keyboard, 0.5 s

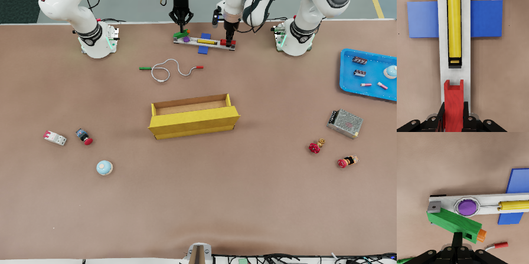R -96 959 924, -2 87 -49, 99 -7 -15, 1. L 150 1013 886, 0 100 0, 16 0 99, 25. Camera 1044, -1 94 35, 100 1 0

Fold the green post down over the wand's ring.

R> d6 f18 i1 x1 L> x25
